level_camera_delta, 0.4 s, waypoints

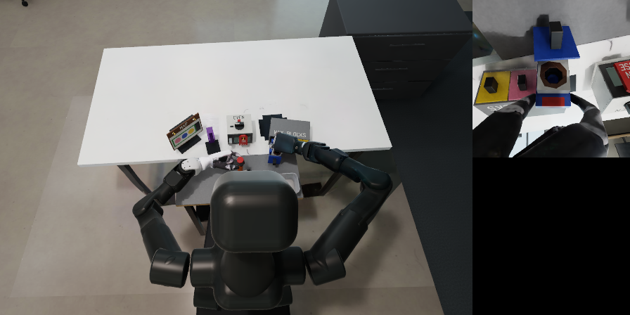R 172 1062 612, -4 83 55, -99 -11 10, 43, tips 0 88 169, 0 149 180, -12 94 122, -29 102 125, -46 106 121. L -1 1034 507, 83 0 -56, 56 0 83, 22, tips -2 109 157, -2 157 162, 11 110 106, 31 106 108, 49 108 108. Camera 1174, -1 89 46, 100 1 0

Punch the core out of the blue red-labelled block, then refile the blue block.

R496516505502500501457t500500500i500499500r500500500 L501500499500500500478t500500500i500498500
